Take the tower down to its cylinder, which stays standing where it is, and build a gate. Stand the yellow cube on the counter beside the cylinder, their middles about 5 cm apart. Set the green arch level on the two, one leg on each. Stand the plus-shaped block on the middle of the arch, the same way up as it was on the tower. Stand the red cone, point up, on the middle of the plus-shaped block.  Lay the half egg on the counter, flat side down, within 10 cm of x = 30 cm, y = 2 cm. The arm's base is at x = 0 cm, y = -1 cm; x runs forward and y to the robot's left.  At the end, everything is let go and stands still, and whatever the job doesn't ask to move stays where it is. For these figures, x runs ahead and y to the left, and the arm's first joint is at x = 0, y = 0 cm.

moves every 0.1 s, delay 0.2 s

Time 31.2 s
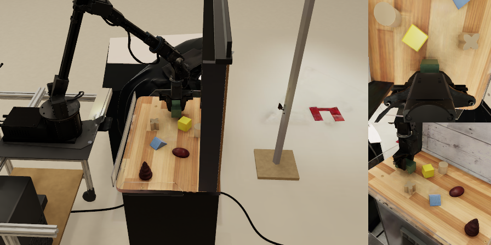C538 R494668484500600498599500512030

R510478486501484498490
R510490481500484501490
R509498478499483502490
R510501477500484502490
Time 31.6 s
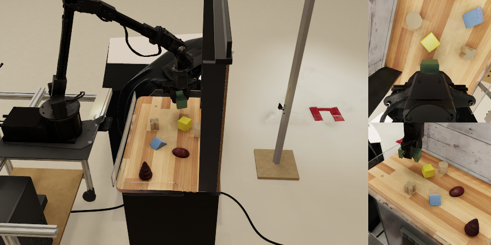C538 R497661480502600499594499534030

R511502476500484501490
R514505476500485499490
R514507479501486499490
R511505486501491499490
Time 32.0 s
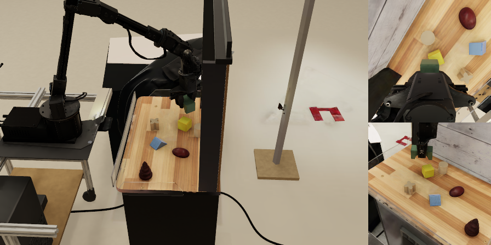C538 R501660472503600499582498557030

R508506488500492499490
R507506490500490499490
R508506490500490499490
R506504493500495500490
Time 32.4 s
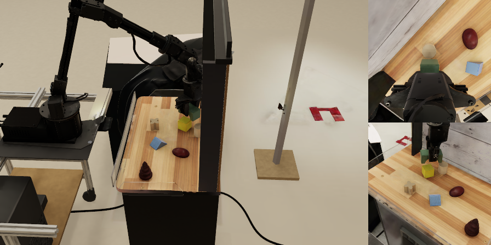C538 R503662466503600499569499572030

R505504495500493500490
R504505496500489499490
R504506495500489499490
R501503498500494500490
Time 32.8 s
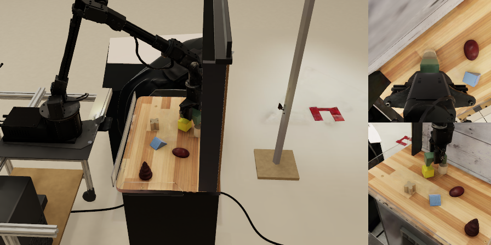C538 R505664464503600499561499579030

R497500501
R497499502500500501490
hold
hold
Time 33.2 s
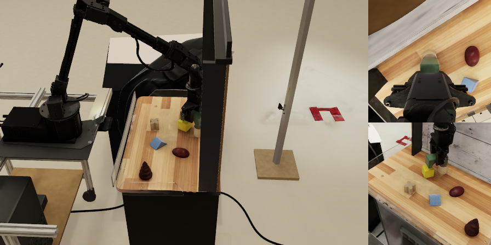C538 R505664463503600500555499584030

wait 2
R499503501
R498506501499500501490
R497507502
R497508503
R497509504
R497509502
R498509502
R499504500
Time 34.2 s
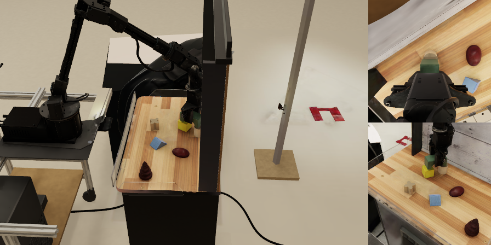C538 R505666464503600500555499583030

R500500499
R501499499
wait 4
R501501500500500499517
R500501500500500500517
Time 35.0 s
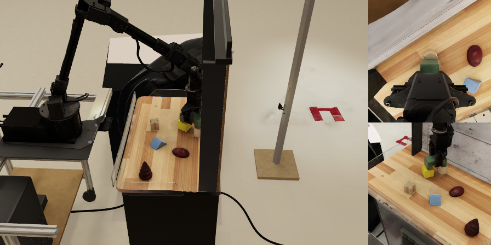C538 R505666464503600500555499583030

R499501500500500500512
hold
hold
hold
